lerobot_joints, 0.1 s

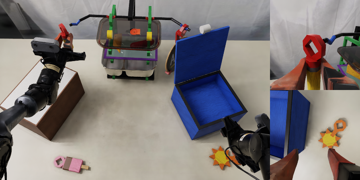R joints -7 61 -34 2 49 55, 208 -318 145, 35 -4 -93, -84 -46 -30, 57. L joints -6 103 -58 -3 -40 -1, 522 209 263, 99 -14 -2, -14 -99 1, 24. Camera -20 -20 849, 50 0 -86, 1 -100 0
{"right_j1.pos": -7.2, "right_j2.pos": 60.7, "right_j3.pos": -34.1, "right_j4.pos": 2.2, "right_j5.pos": 48.5, "right_j6.pos": 54.8, "right_grip.pos": 55, "left_j1.pos": -6.4, "left_j2.pos": 103.4, "left_j3.pos": -58.0, "left_j4.pos": -3.1, "left_j5.pos": -39.5, "left_j6.pos": -0.6, "left_grip.pos": 23}

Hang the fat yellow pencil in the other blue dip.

{"right_j1.pos": -9.5, "right_j2.pos": 67.4, "right_j3.pos": -32.7, "right_j4.pos": -3.6, "right_j5.pos": 47.0, "right_j6.pos": 66.3, "right_grip.pos": 55, "left_j1.pos": -6.4, "left_j2.pos": 103.4, "left_j3.pos": -58.0, "left_j4.pos": -3.1, "left_j5.pos": -39.5, "left_j6.pos": -0.6, "left_grip.pos": 11}
